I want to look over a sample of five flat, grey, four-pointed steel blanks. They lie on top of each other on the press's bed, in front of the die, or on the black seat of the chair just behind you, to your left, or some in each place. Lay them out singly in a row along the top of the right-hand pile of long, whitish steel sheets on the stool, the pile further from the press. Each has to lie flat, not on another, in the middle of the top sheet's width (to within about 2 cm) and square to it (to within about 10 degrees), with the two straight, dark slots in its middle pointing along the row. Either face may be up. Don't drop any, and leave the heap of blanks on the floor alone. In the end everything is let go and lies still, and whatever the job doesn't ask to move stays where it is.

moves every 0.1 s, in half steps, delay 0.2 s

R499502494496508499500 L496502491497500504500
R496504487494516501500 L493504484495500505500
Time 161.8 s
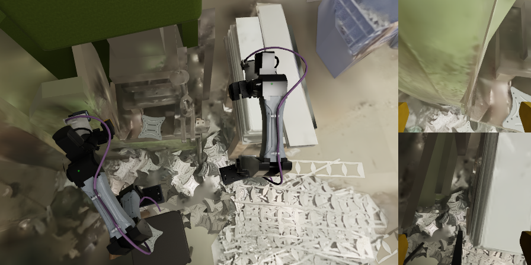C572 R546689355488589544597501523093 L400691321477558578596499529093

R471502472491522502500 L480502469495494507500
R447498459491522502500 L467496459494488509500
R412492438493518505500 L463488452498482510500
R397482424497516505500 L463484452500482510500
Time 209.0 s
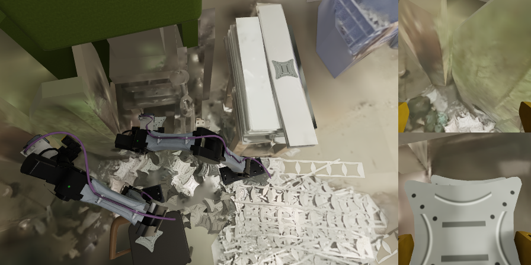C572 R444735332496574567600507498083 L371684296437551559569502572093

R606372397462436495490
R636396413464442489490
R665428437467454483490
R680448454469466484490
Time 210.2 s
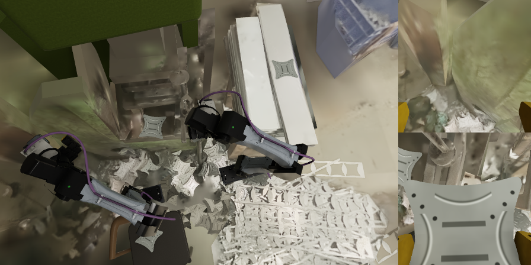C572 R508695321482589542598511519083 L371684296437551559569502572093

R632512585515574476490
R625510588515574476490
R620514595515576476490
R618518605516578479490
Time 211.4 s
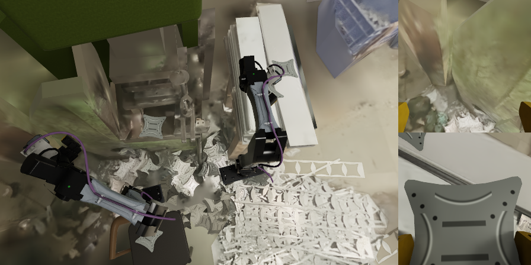C572 R577713365562576520547485413083 L371684296437551559569502572093

R641532603547544497490
R634532594544538496490
R606542572531530498490
R588548558520524500490
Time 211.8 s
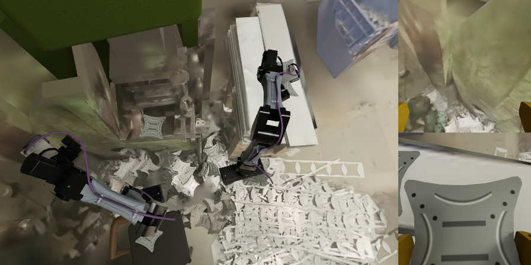C572 R600724376567573511521495402083 L371684296437551559569502572093

R557544544512514502490
R538540534507510504490
R518520530510504502490
R511504529512504502490
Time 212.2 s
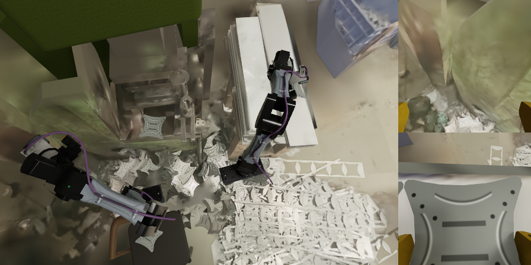C572 R614734381568573505509498400083 L371684296437551559569502572093

R507494528514502501490
R507492526514502501490
R506494524512502502490
R506494524512502502490
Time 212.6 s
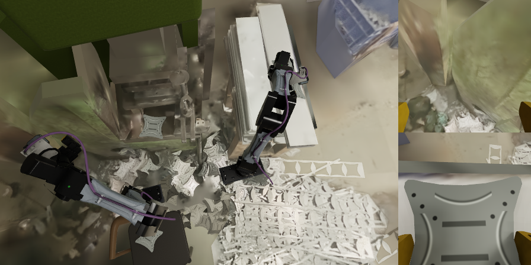C572 R615737381568573504508497400083 L371684296437551559569502572093

R504496521510502502490
R501502515507500504490
R498506508
R497504504
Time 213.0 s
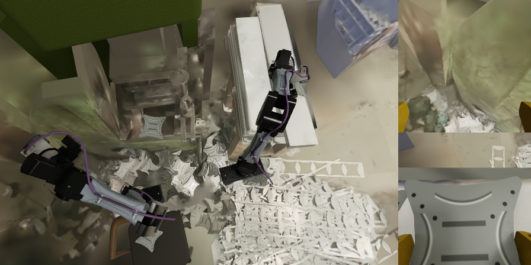C572 R616735384569573506507501400083 L371684296437551559569502572093

hold
hold
hold
hold
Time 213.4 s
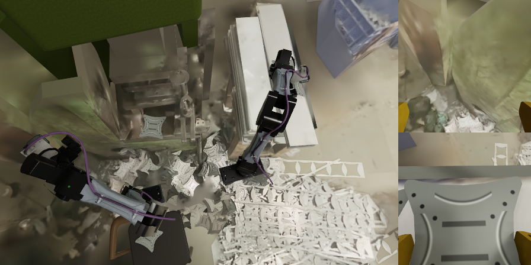C572 R615736384567573507508503400083 L371684296437551559569502572093

R500508498496500499490
R501516496494500501490
R501522496494500501490
R501524496494500501490
R501516496
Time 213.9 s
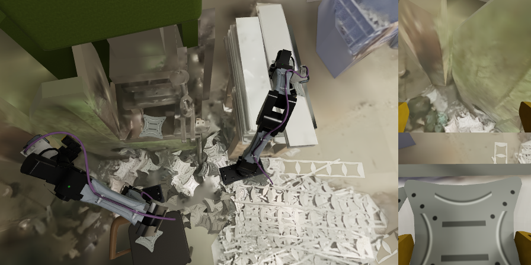C572 R615737384567574507508502400083 L371684296437551559569502572093

R499510496
R499506494496500499514
R499506494496500499511
R499490494500500498509
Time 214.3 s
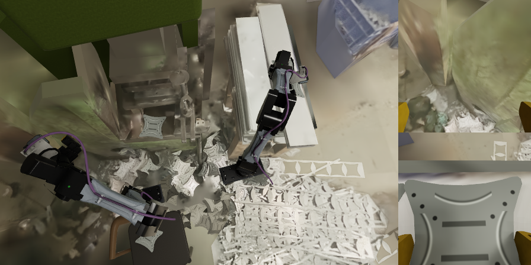C572 R615739385567574506508501400084 L371684296437551559569502572093

R499474494505500497500
R499456494507500495500
R499440494511500494500
R500426492516500493500
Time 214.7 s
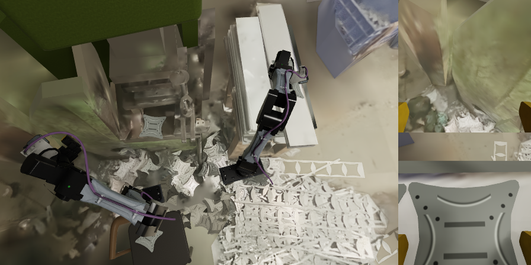C572 R615739385567574506508501400093 L371684296437551559569502572093

R498412491518500491500
R467400471509496494500
R438396453501492496500
R395396432490482500500
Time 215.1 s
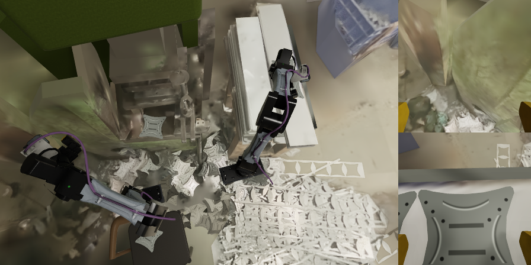C572 R616733385568573510508506400093 L371684296437551559569502572093

R361402421481474502500
R340416411475466503500
R338430401473464503500
R344440394475460505500
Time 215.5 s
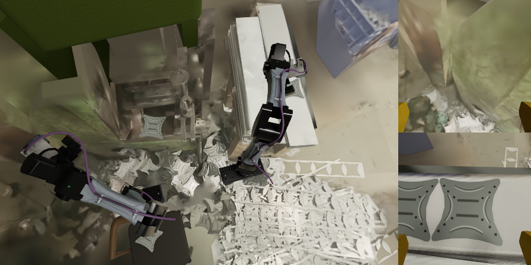C572 R600716382567572520519510402093 L371684296437551559569502572093

R348440390480458506500
R352438391488454510500
R350440393493448515500
R350444393498444520500
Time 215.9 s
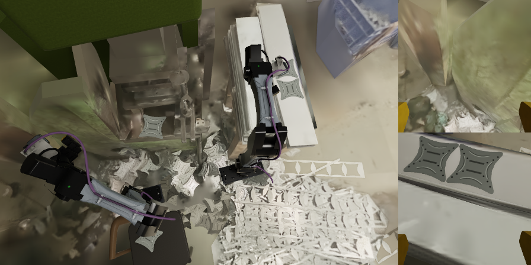C572 R574703373559574533542508409093 L371684296437551559569502572093

R350444393501442525500
R353444389504438529500
R355442390506436534500
R355448388503434535500
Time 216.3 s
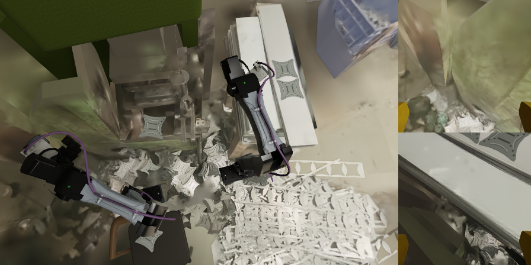C572 R547694361537577552567516428093 L371684296437551559569502572093

R355452388503432537500
R352460395501434535500
R350464401502438533500
R345466418504448531500
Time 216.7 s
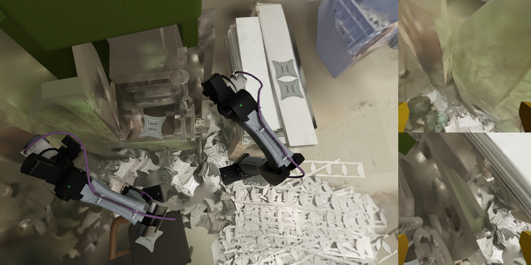C572 R523685349505577564584531455093 L371684296437551559569502572093

R336466435506456532500
R323478457509466528500
R317486468511474527500
R319496476518484524500
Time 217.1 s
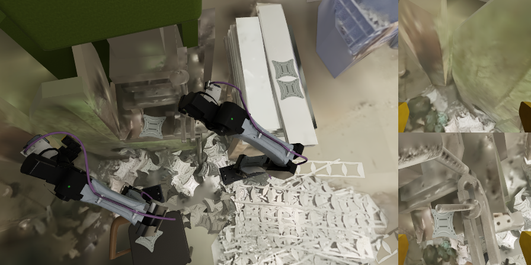C572 R494681334472575560589544487093 L371684296437551559569502572093

R323500485522492523500
R334518494529500518500
R341534501532504513500
R366566508536508501500
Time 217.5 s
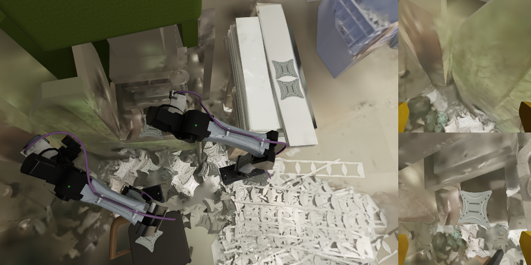C572 R465687328460571558587549501093 L371684296437551559569502572093

R385588516540510492500
R426616526544512476500
R459644533546512462500
R497658538540512451500
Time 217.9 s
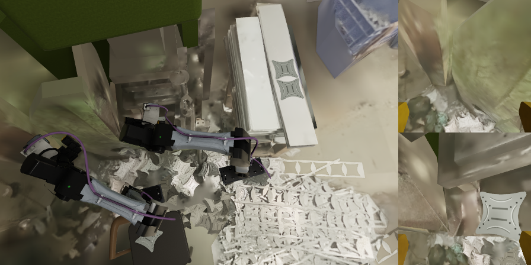C572 R444700328462565566589546506093 L371684296437551559569502572093

R516654542535510448500
R526624544525510454500
R530602545520510461500
R528574542514508470500
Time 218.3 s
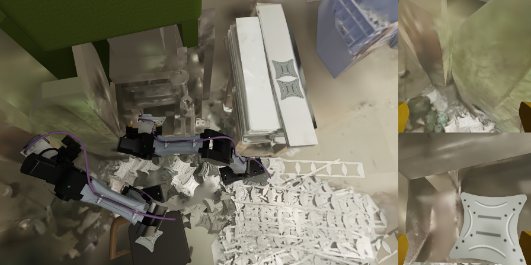C572 R439727332480560577597524507093 L371684296437551559569502572093

R529560538511508474500
R526536525510504480500
R520520512509502484500
R517506505509500487500
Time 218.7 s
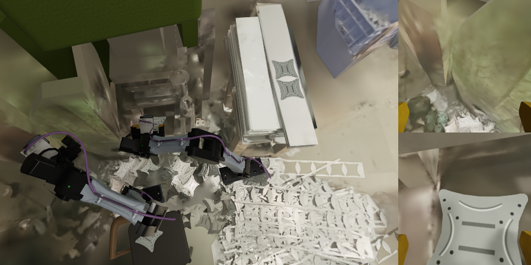C572 R441742338492558581599510503093 L371684296437551559569502572093

R518502504509500487500
R518504504507500487500
R518504504507500487500
R518506502506500489500
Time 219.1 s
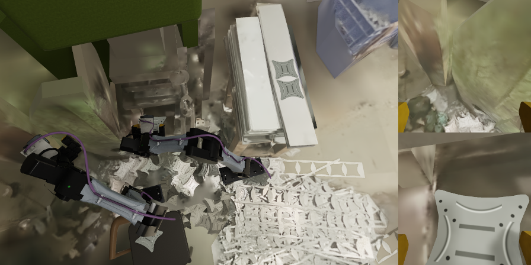C572 R441743339493558581600509503093 L371684296437551559569502572093

R516508501504500491500
R512506500502500492500
R504500501
hold
